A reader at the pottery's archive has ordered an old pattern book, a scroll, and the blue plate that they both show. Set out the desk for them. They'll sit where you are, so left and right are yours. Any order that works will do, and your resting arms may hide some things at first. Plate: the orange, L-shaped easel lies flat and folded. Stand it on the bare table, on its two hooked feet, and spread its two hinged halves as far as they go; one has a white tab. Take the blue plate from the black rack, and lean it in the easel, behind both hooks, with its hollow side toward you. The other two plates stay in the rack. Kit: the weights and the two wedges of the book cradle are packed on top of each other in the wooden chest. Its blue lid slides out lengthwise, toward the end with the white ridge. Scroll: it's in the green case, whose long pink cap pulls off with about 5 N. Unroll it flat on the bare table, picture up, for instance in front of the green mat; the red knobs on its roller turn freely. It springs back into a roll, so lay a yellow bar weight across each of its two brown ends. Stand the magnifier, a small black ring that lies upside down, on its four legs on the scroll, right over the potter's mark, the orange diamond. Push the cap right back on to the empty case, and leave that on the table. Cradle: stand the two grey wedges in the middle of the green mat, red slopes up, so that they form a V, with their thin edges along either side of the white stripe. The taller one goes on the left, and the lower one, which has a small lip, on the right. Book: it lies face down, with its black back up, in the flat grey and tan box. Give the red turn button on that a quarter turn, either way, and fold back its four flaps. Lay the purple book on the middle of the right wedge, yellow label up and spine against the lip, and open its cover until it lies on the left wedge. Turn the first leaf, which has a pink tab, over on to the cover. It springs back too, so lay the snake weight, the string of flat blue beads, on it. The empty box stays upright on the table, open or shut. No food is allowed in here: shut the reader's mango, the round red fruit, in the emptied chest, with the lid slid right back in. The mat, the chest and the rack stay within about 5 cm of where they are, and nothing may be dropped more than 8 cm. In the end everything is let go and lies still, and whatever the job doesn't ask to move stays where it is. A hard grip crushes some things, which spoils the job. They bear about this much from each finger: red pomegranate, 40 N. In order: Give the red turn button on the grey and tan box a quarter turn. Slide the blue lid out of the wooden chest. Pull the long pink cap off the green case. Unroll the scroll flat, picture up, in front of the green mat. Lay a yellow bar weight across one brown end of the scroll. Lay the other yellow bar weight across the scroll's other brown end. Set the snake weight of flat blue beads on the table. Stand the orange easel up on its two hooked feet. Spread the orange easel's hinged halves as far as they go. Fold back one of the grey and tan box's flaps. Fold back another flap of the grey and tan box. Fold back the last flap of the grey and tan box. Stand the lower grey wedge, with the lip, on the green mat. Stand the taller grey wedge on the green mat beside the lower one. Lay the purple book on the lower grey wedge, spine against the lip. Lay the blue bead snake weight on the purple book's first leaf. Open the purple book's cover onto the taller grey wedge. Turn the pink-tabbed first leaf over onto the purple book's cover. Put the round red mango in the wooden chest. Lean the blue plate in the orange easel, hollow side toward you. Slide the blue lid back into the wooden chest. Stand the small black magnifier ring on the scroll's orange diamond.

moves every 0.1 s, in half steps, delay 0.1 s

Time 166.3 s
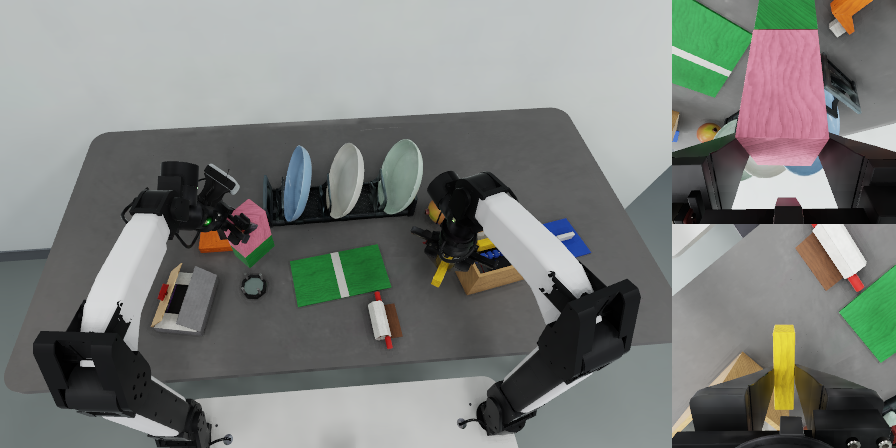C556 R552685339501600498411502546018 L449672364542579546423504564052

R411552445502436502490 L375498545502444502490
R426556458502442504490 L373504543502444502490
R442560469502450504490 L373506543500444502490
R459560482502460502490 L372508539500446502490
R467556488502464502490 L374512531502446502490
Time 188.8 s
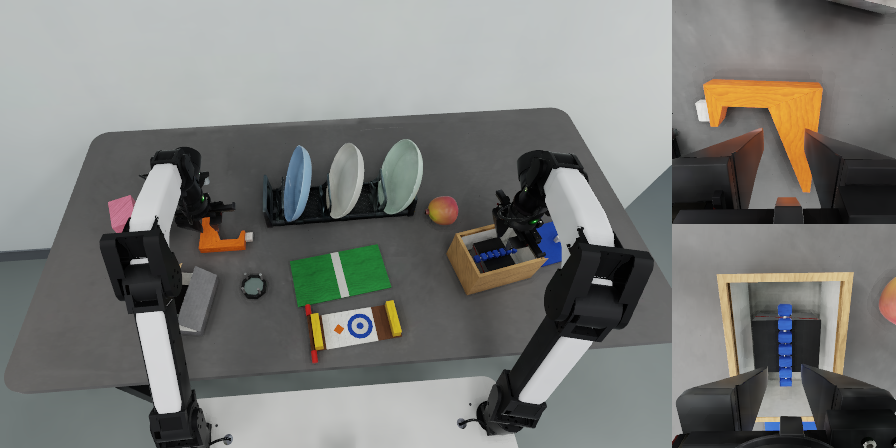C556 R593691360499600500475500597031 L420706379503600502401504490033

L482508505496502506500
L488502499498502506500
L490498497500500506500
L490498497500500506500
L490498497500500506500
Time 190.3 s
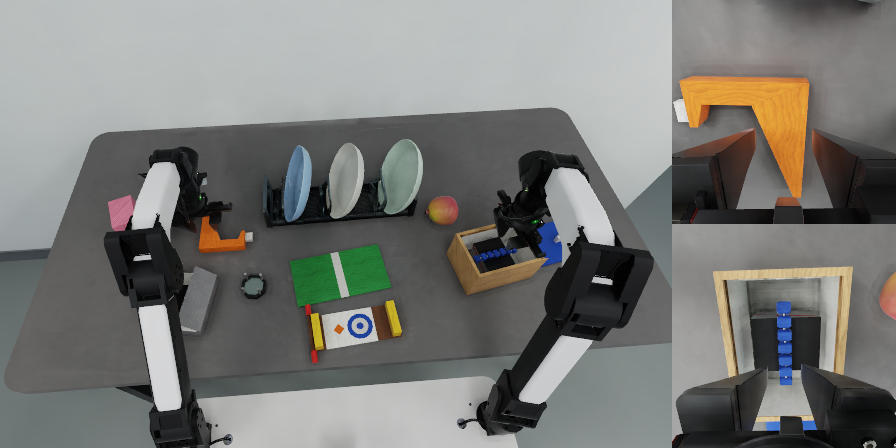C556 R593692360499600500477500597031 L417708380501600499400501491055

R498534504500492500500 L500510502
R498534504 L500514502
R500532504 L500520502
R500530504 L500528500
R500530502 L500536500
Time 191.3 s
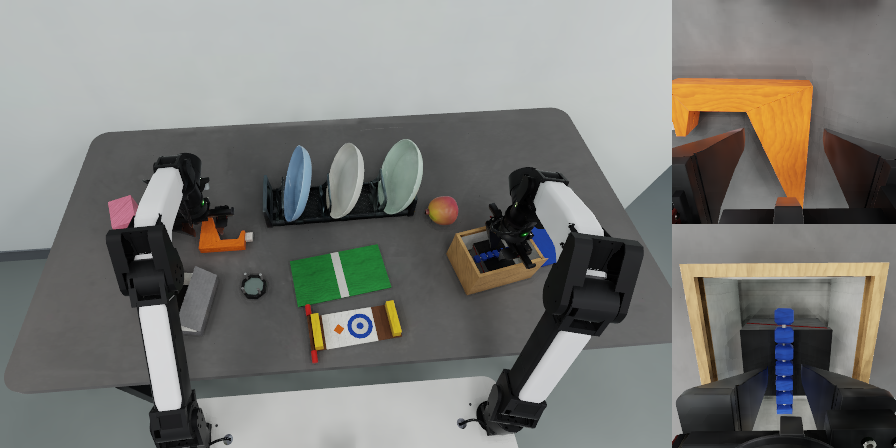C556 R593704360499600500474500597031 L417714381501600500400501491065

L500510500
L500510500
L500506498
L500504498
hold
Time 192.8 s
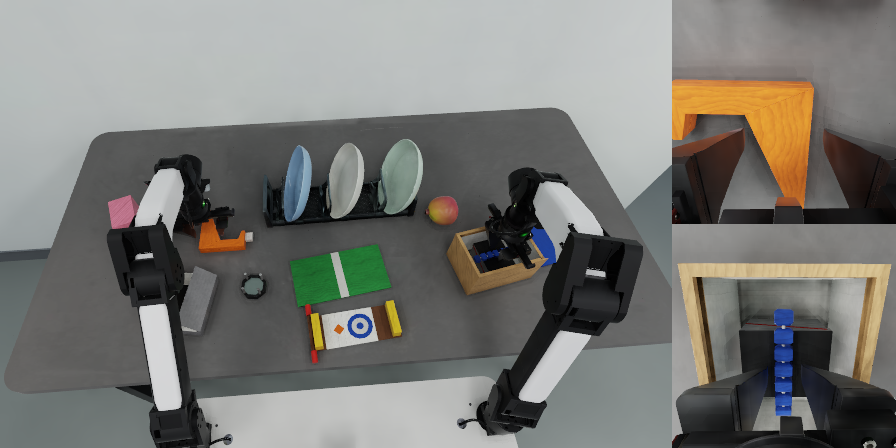C556 R593704361499600500473500596024 L417715381501600500400501491058

R500500500500500500487 L500500500500500500480
R500500500500500500490 L500500500500500500486
R500500500500500500490 L500500500500500500486
R500500500500500500490 L500500500500500500486
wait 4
R500486500
R500470500
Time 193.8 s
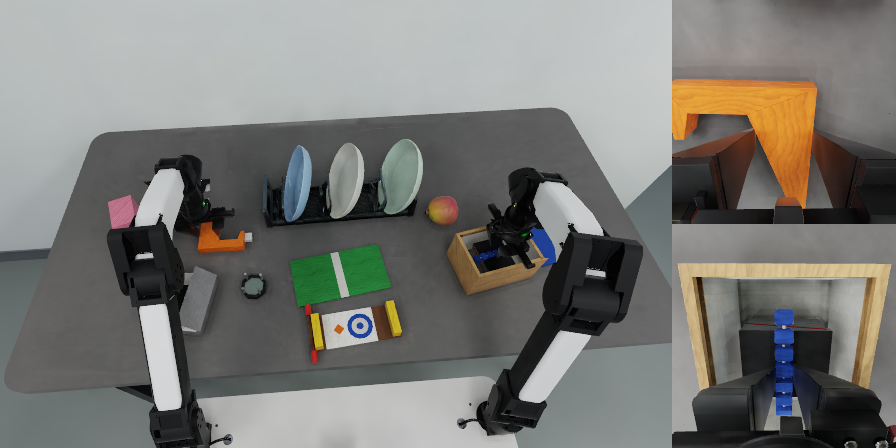C556 R593704361499600500473500596016 L417715381501600500400501491046

R500446498
R498430496
R498418496
R498416492
R479430481498492500490
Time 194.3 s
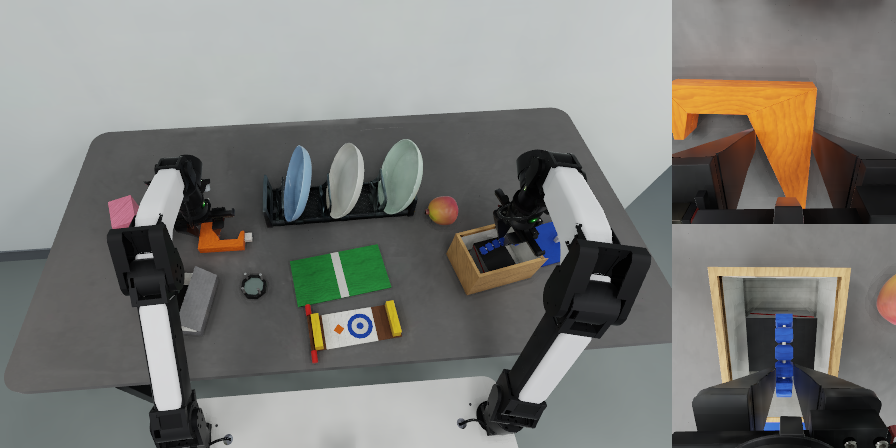C556 R593690362500600501473499596016 L417715381501600500400501491046

R457446472496482500490
R424468460498468502490
R404484453500460502490
R395492450500456502490
R394496454500456502490
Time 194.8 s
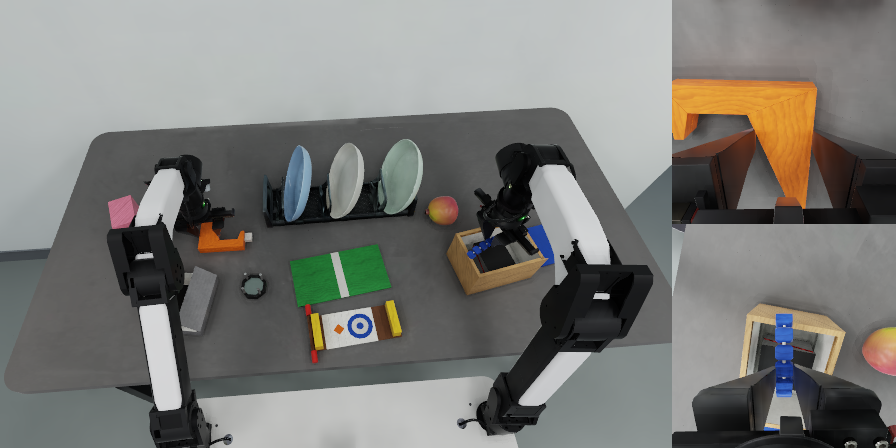C556 R581681355500600499456501590016 L417715381501600500400501491046

R394500458502456502490
R394502460502458502490
R392508466502458502490
R391514470502458502490
R389518474502456502490
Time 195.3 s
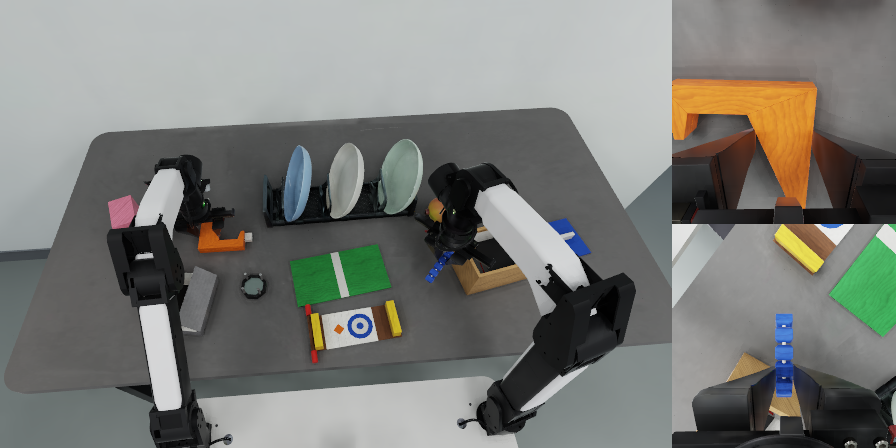C556 R552683343500600499423501564016 L417715381501600500400501491046

R389522476500456502490
R389522478500456502490
R389520478502458502490
R389520476502458502490
R389520476502456502490
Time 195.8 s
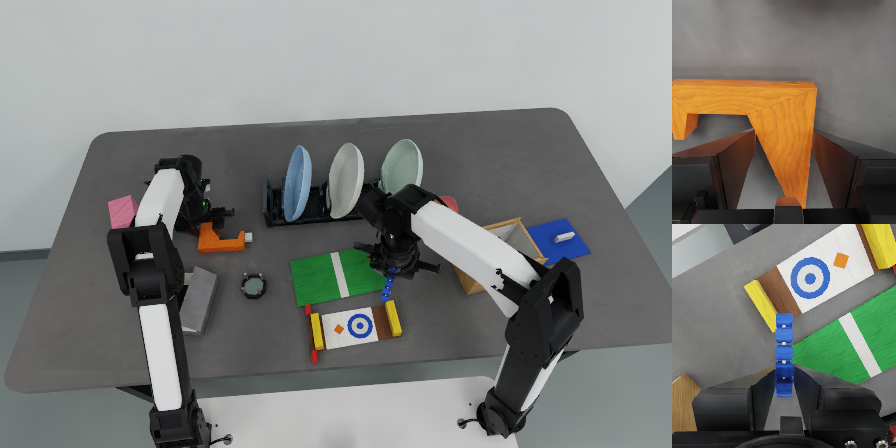C556 R525689337501600499405501532016 L417715381501600500400501491046

R389520476500456502490
R391520476500456502490
R391522474500456502490
R391522472500456502490
R397530472498462502490
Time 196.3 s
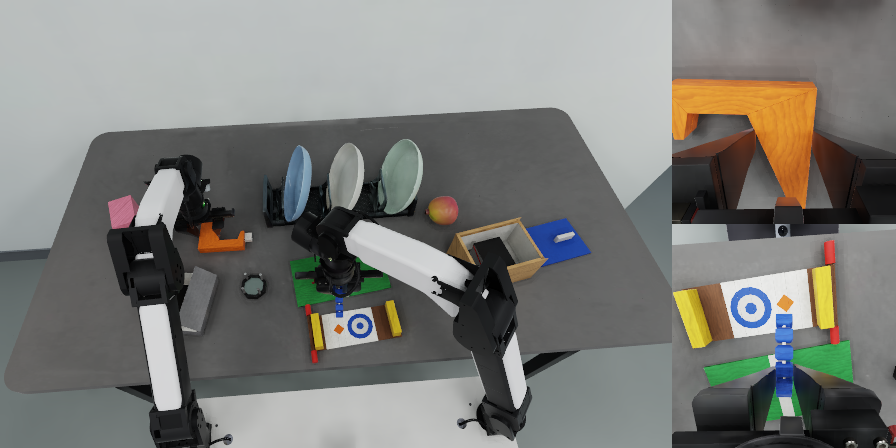C556 R497695331500600500400500495016 L417715381501600500400501491046

R403538475498470500490
R409554479498484500490
R413566481
R431564484
R445556489
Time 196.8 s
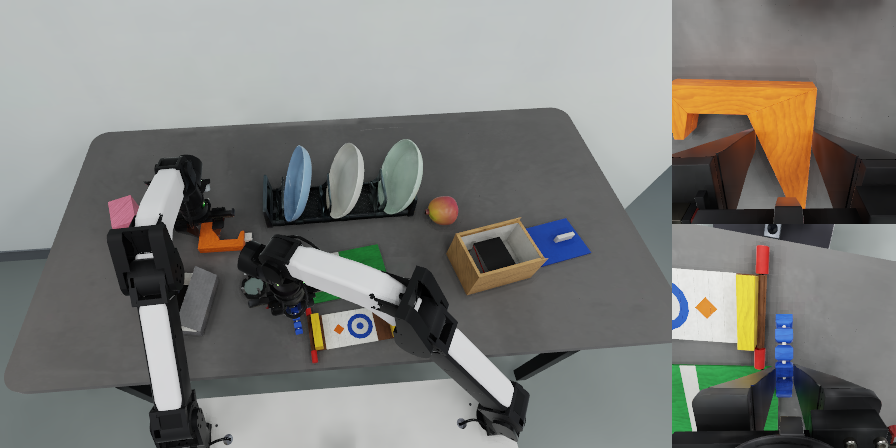C556 R474708326500600500403500477016 L417715381501600500400501491046

R468538494
R488528497
R496522500
R496524500
R498520500
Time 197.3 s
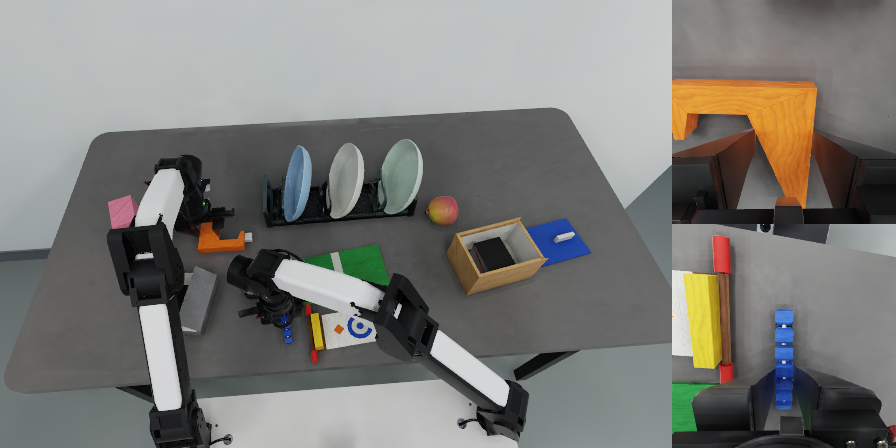C556 R469716325501600500403501477016 L417715381501600500400501491046

R498514500
R498506500
hold
hold
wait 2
R498502500498502500519 L500492500
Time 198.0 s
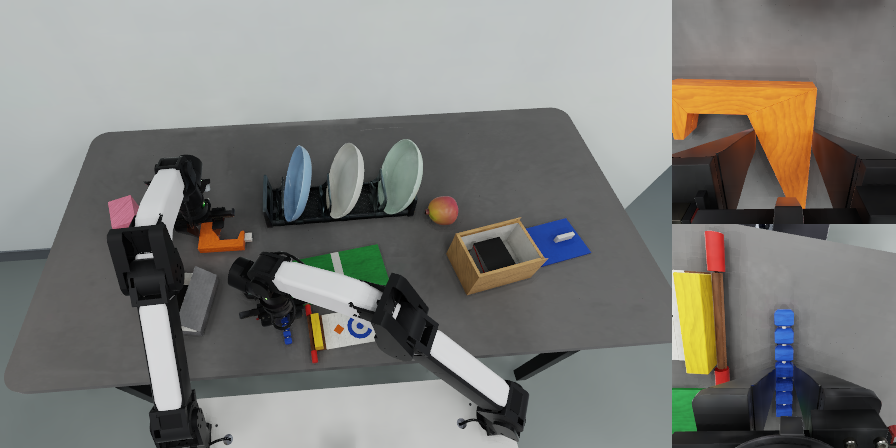C556 R469718325500600500403500477016 L417715381501600500400501491046

R498502500498502500519 L500486498
R500500498500500500513 L498472496
L498460496
R500484500 L498452496
R498468502 L498448496
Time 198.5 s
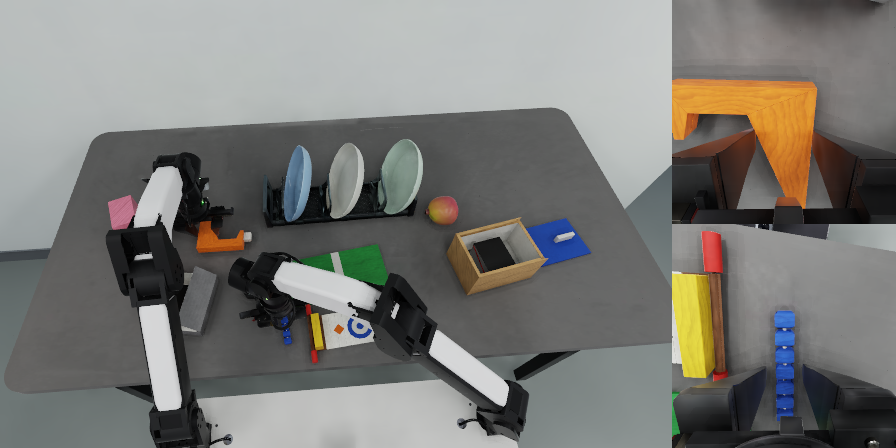C556 R469718325501600499402500478033 L417712380501600498400501491046

R502448500 L513442489516504499490
R504434498 L527436481528506498490
R526434499506490502500 L545426484542510494490
R550446501512482507500 L557424487553512491490
R576456510523468517500 L563426487557514491490
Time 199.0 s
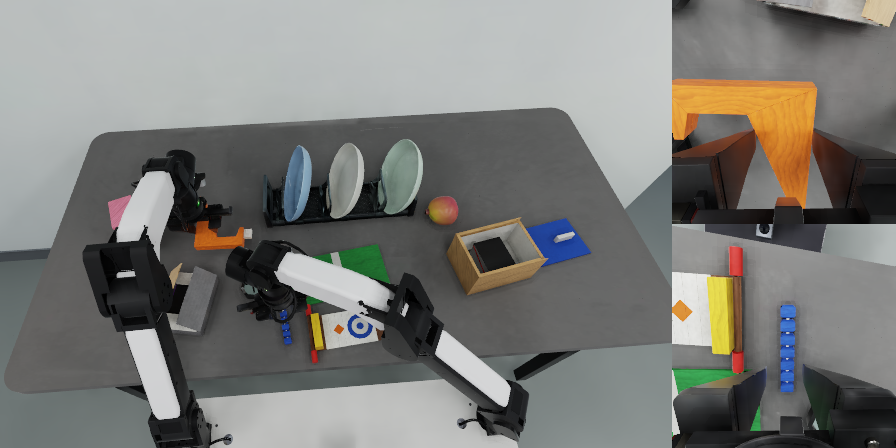C556 R472706324499600501403499476033 L421699374502599515400503494046

R589460521532460530500 L563426491557512491490
R595462525538454534500 L569436490557512491490
R591464527538452534500 L575446488559512489490
R586458533538450532500 L585460489561512489490
R584450535538450532500 L591468493561512489490
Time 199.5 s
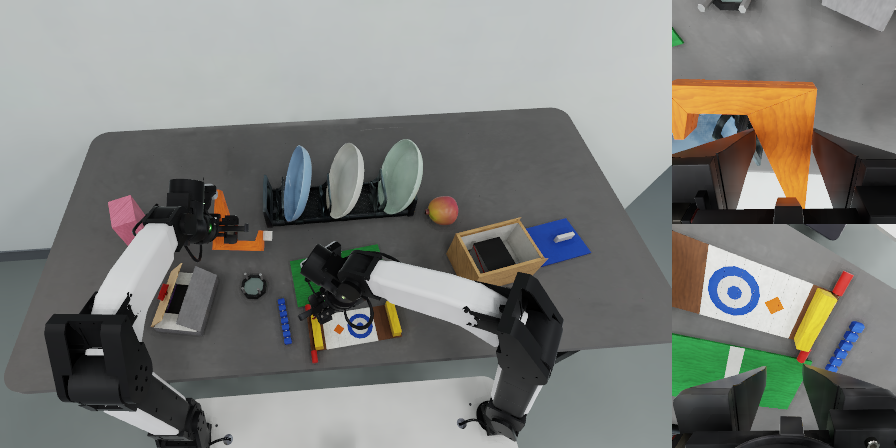C556 R498698326477596518416490447033 L437688366511585552401508507046

R582442541538448534500 L595472493563510489490
R578436542536448534500 L593472493563508489490
R572436544538446532500 L593470491565508489490
R568438542538444530500 L591466489565508488490
R522456539535452526500 L591462487565508488490
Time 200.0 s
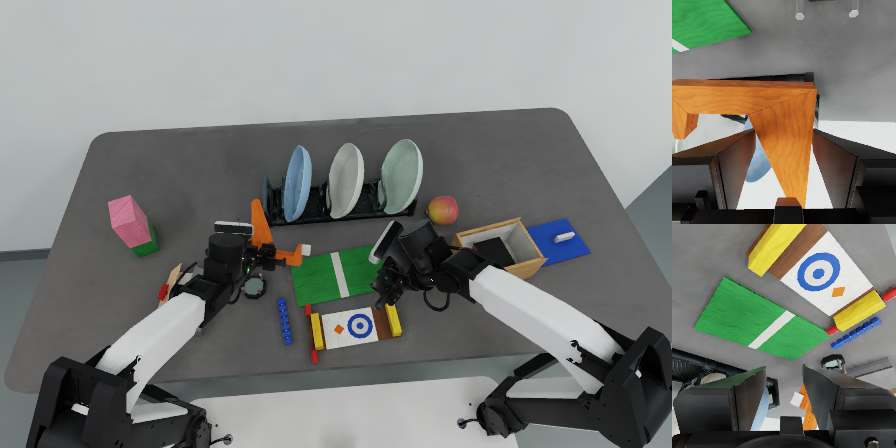C556 R521686337447580529442490419033 L460690360522556580403507521046

R480472537529458524500 L591460487565508486490
R460482530523468519500 L583460486561508485490
R464482528519476515500 L573458486557506487490
R473482517513486511500 L559456487549504487490
R486486505508492506500 L549458489543504488490
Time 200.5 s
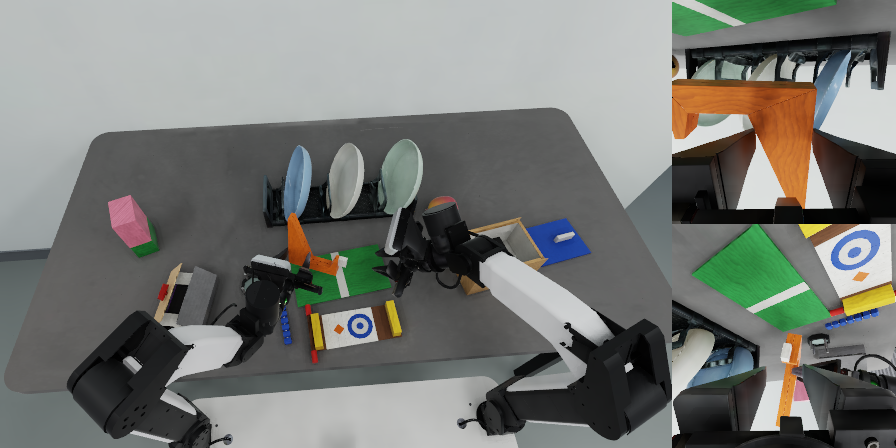C556 R519683344431568525463498407033 L480690355532521592405502532046

R492488502506496504500 L534462492533502490490
R494488500504496504500 L527468491527502491490
R494488500504496504500 L512472495518500493490
R494490500504496504500 L504476498510500495490
R494492500504496504500 L500478500508500494490
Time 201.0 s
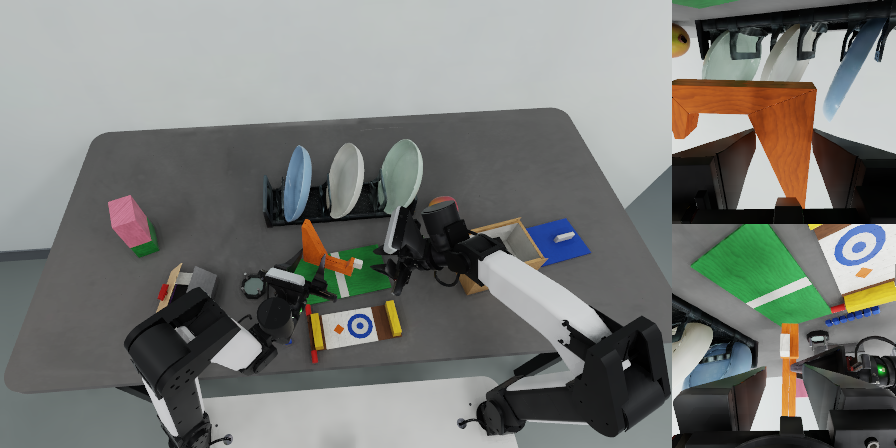C556 R518682345430567525465498406033 L487688353534504594406499534046

R496494500 L500482500506500496490
L500482500506500496490
L500482500504500496490
L500486500
L500492500
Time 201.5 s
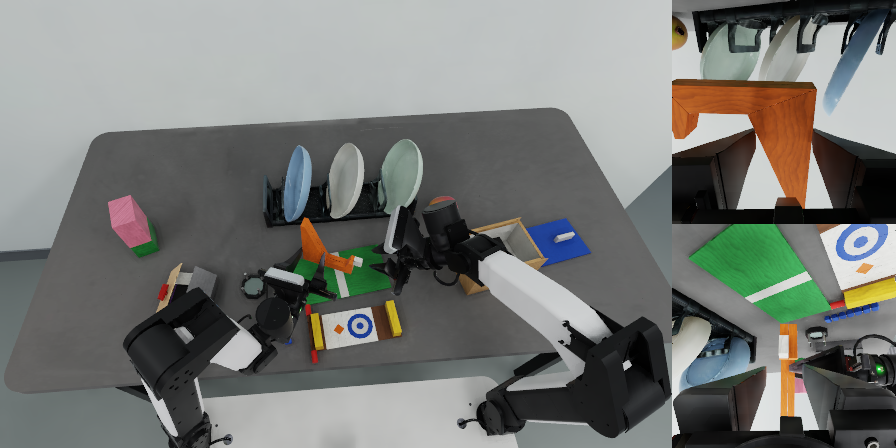C556 R517681345428565525466499406033 L487686353534502594406500534046

hold
hold
R492512506
R481522509500498502500
R473528511
R471528510500500504500
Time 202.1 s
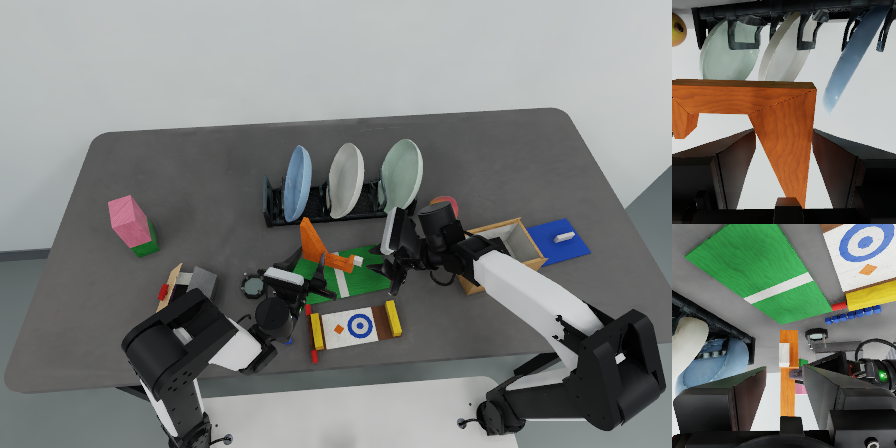C556 R515684346428565524468500405033 L487685353534501594406500534046

R473524513
R473524513
R483514509
R496506506
R500502504
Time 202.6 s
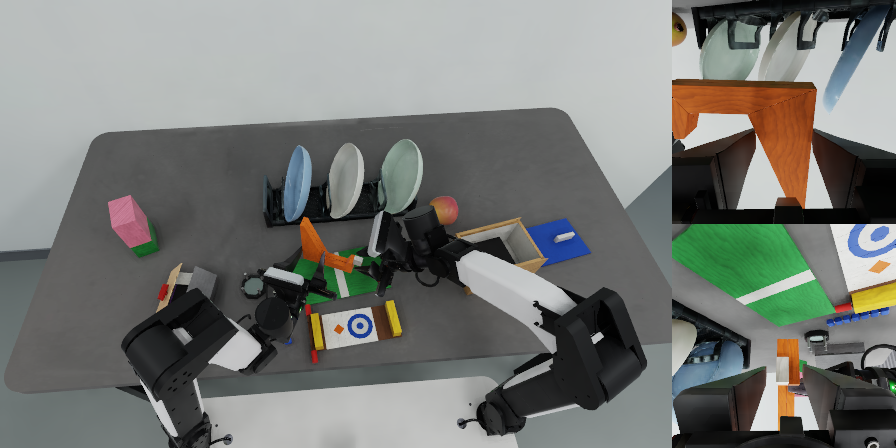C556 R510688347426563524469499405033 L487685353534501594406500534046

R502504502
R502504502
R502504502
hold
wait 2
R500500500500500500466
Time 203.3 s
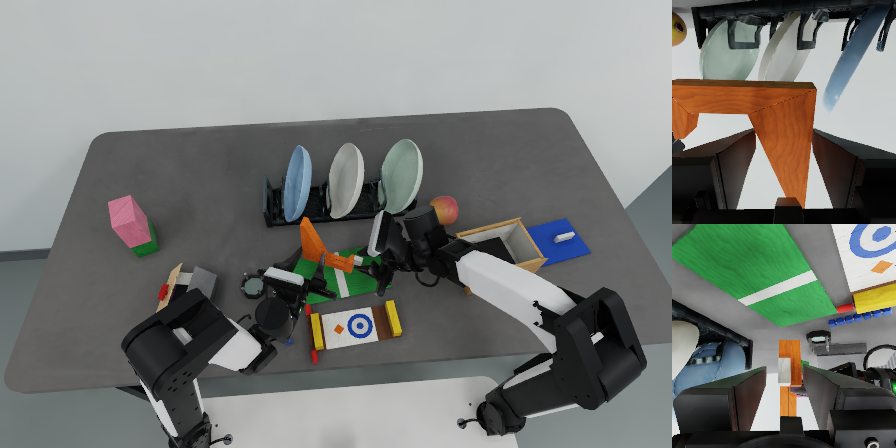C556 R510689347427563525467499405033 L487685353534501594406500534046

R500500500500500500466
R500500500500500500481
R500500500500500500490
R500500500500500500490
R500500500500500500490
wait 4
R500500504500496500490 L500500498500508500490
R502498506500492500490 L498500498500516500490
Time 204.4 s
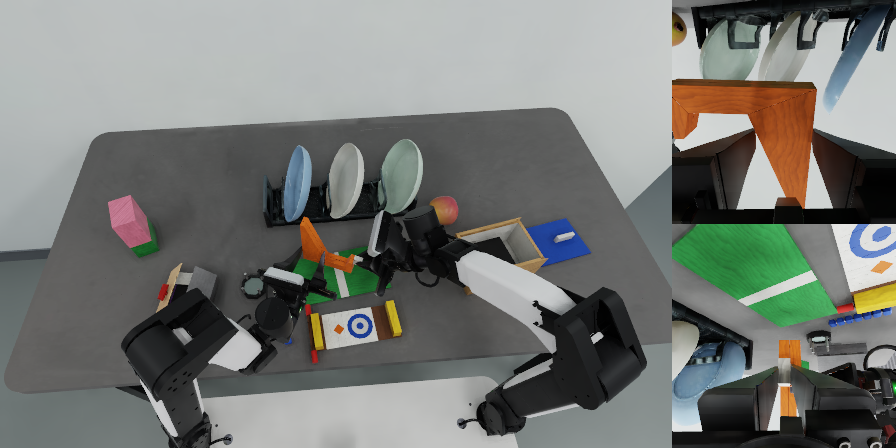C556 R510689348427563524468499405011 L487685353534501594406500534046

R503498510500486500490 L498500494500528500490
R505498512500484500490 L499500490500538500490
R505500512500482500490 L497500488500542500490
R505500512500480500490 L497500488500542500490
R503498514500480500490 L497500488500542500490
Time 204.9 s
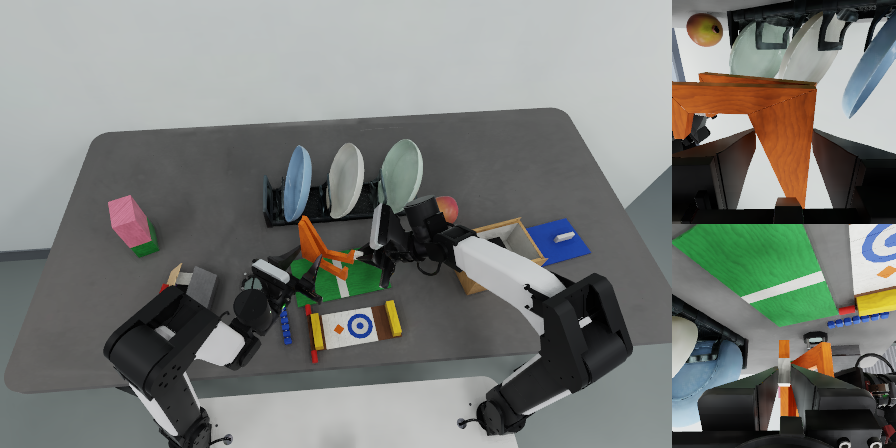C556 R510689351425564517477499403011 L485685352556502583417501556046

R503500512500480500490 L497500488500544500490
R505500512500480502490 L497500488498544500490
R505500514500480502490 L499500490498544500490
R503500514500480500490 L499502490498544500490
R503500512500480500490 L497502488498544502490
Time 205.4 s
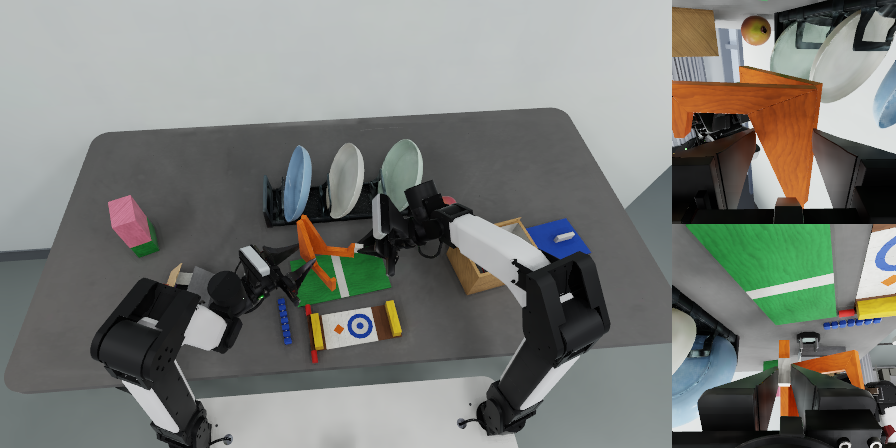C556 R511688356423563506491499400011 L483685351580502560440501580046

R503500510500480500490 L497502488498544502490
R503502510500480500490 L497504488498546502490
R502502506500484500490 L497506488498538500490
R502504502500486500490 L499506486498530500490
R502502500500490500490 L501504490498518500490
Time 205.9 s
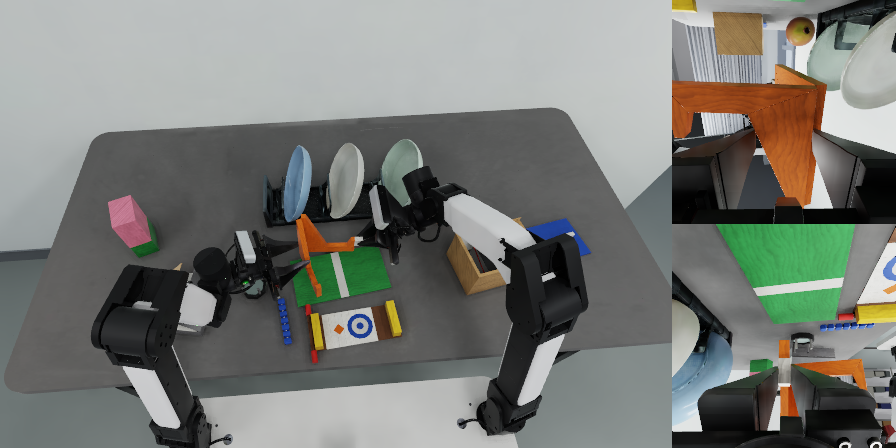C556 R511688360423563497504500400011 L482684351594502534466502594046

R502502496500494500490 L503502488498512500490
R502502492 L503504484498510500490
R502502494 L503504484498510500490
R502504492 L503504484498510500490
R502502492 L503504484498510500490
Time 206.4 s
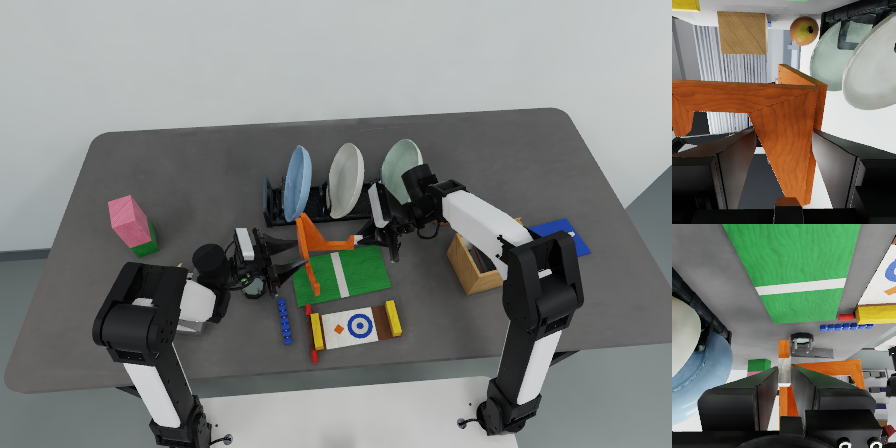C556 R511688360423563496506500400011 L482684351595502532468502595046

R502502496 L503504486500508500490
L503502488500506500490
L502502492
L502500494
L502500494
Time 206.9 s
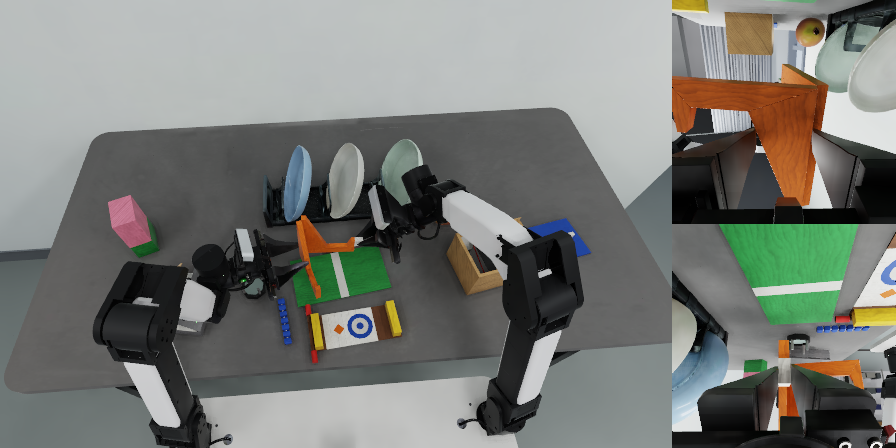C556 R511689359423563494508500400011 L482685350596502529471503596046

L502500496
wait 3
L502500498502502500531
L502500498502502500531
L497502512498494502521
R496496498 L495504522496486502500
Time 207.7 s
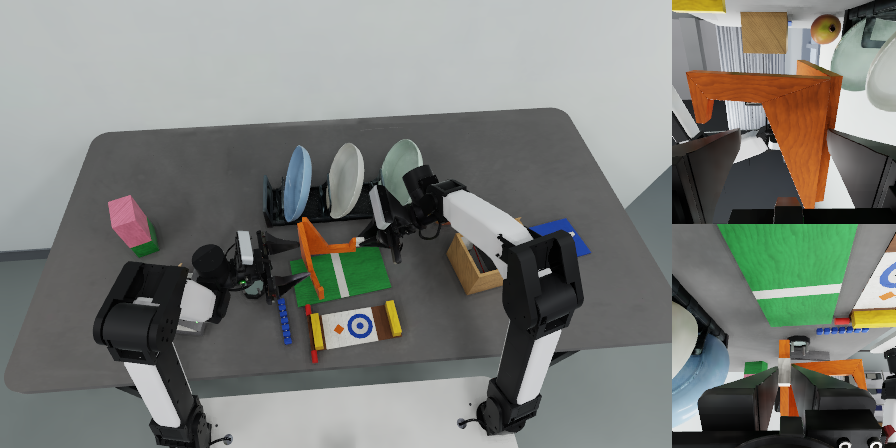C556 R512689360423564494507500400011 L483684347597501522478501597073

R496496498 L495502520496488500500
R496496498 L495500514498492500500
R496496498 L498500508
R498498498 L498500506
hold
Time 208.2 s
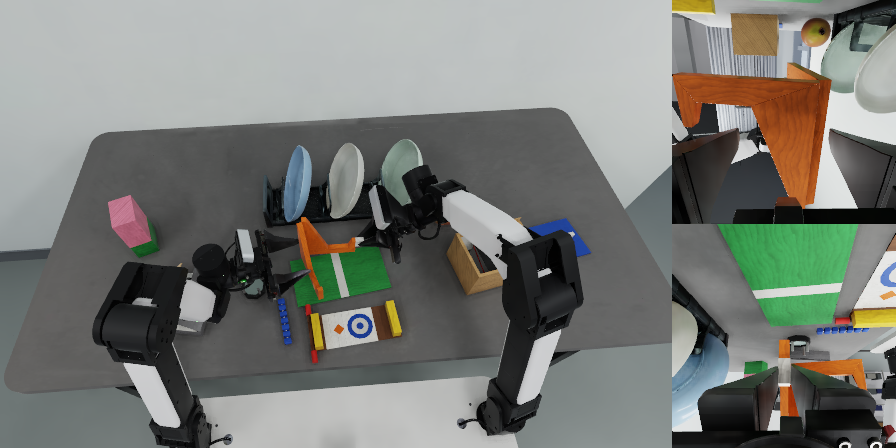C556 R511689360423564494507500400011 L482685349596502527473503596074

R498498500 L488500499500498500500
R498496500 L476500497500496498500
L457500488498500504500
L445498479499504510500
L453500479497506516500
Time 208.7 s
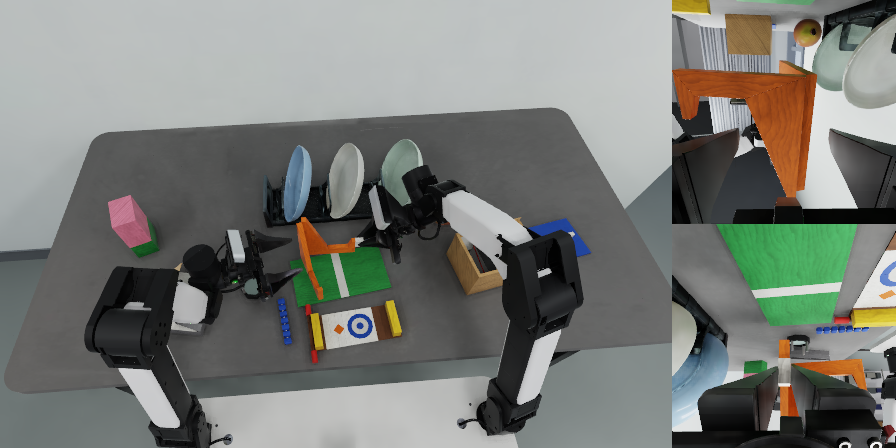C556 R511689359423563494507499400011 L476684349595503530470502595074

L467506480495508516500
L475506485497508516500
L477504485497506516500
L479502485499506516500
L477502485499508516500
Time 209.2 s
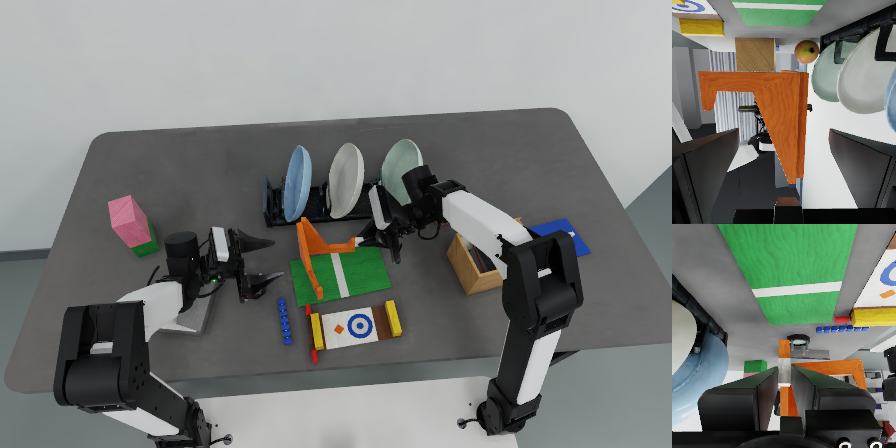C556 R511689359423563494507500400011 L468683347595516527473500596074

R482500501500508500490 L477502485497506516500
R462500502500516498490 L477502485497506516500
R432500506502530498490 L465500484499506524500
R413500513500542496490 L451500481498508532500
R403496521500550498490 L441500473496510542500
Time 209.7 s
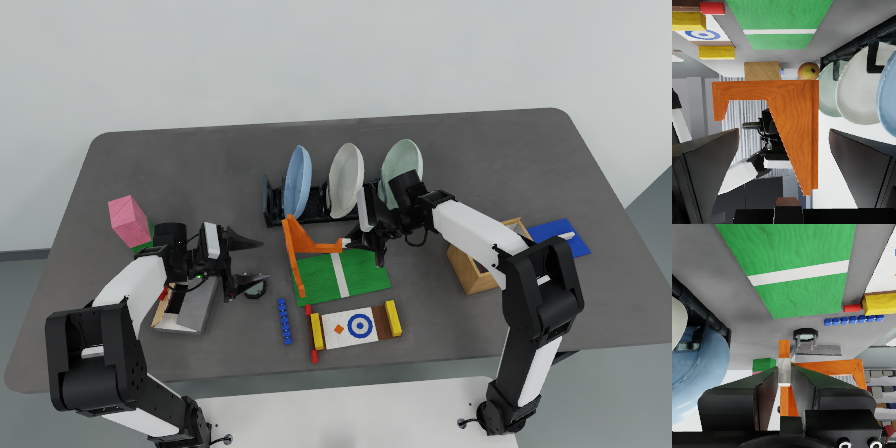C556 R501688358423563502497499400011 L460683345592532523477497597075

R403496523500554498490 L436500468494512546500
R405496525502554498490 L422498466493514554500
R406498527502556498490 L410498463491516562500
R408498527502556498490 L402498461490516566500
R408496529502556498490 L400500461490516566500
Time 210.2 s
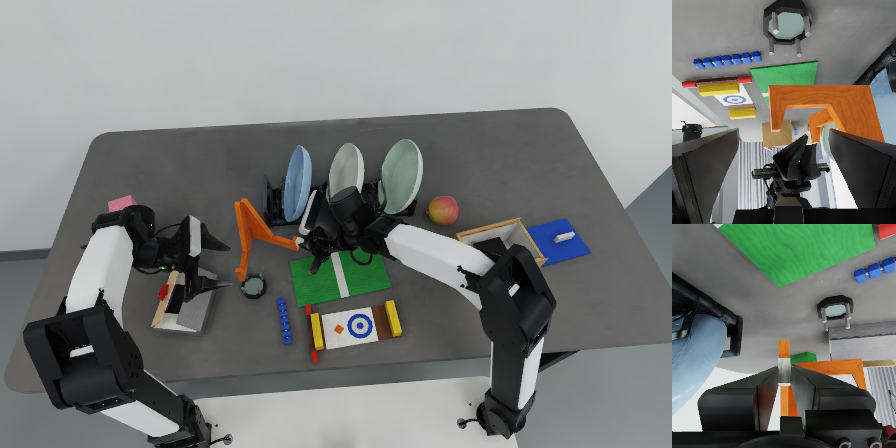C556 R476687359429565528462499407011 L441682340570570514488492599075

R414500535502552498490 L400502463490516566500
R422508540502550498490 L402504465490516566500
R431520546502540498490 L412506469491514558500
R435526553504532496490 L419508474491512552500
R439528559504526496490 L433506480494510542500
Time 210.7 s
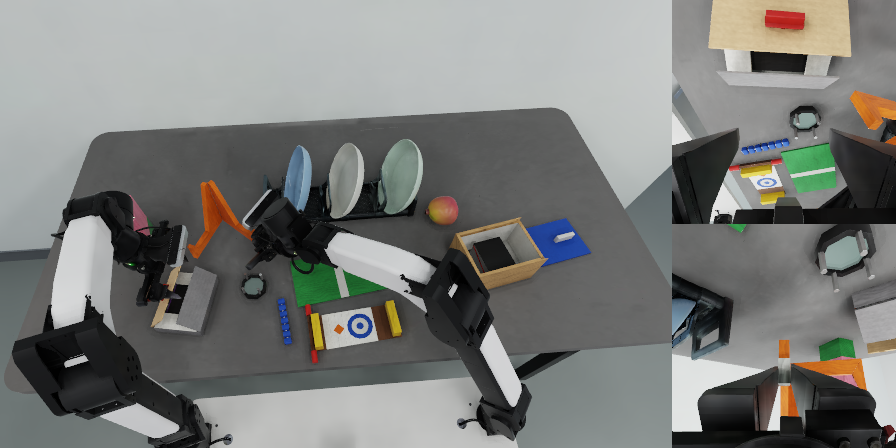C556 R453688364440565546437497422011 L417683333526597503503496600075

R441530559504524496490 L443504485496510536500
R453538552504522496490 L459504488497508526500
R465548546504520494490 L469504488497506520500
R484558537504514494490 L484502491497502510500
R498564530504510494490 L496502494
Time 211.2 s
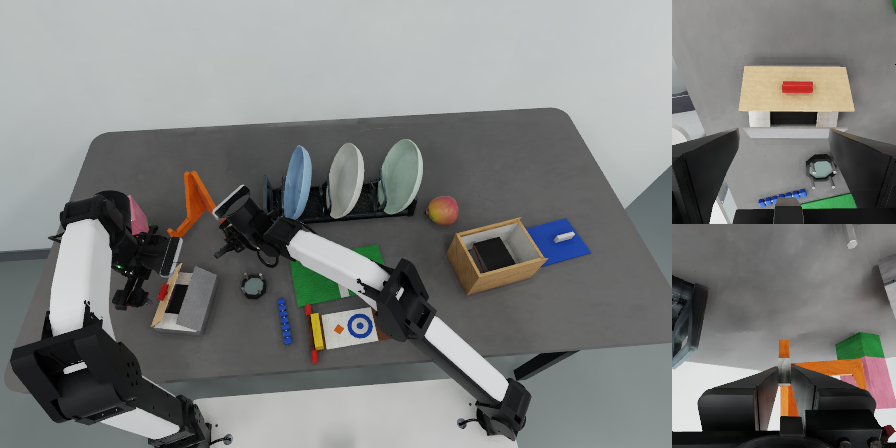C556 R438696373446566552429497430011 L406684331501600500510500600075

R502552528506510496490 L504502496
R502534528508508500490 L504500496
R503514524510508501490 L504500496
R505504522508508500490 L504500496
R505502520508508498490 L504500496
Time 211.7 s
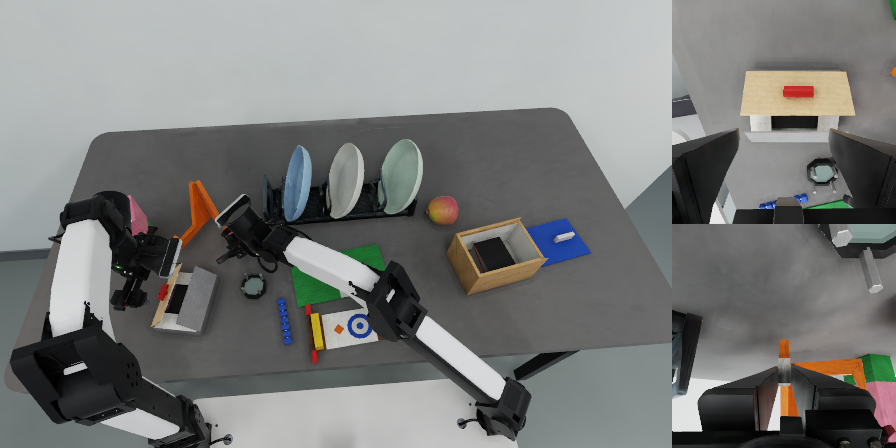C556 R437705375447567552428498430011 L405684331499600500510500600075

R507504518508508498490 L504500498
R509506517506508498490 L504500498
R509506517506508498490
R505498514506506500490
R503500510
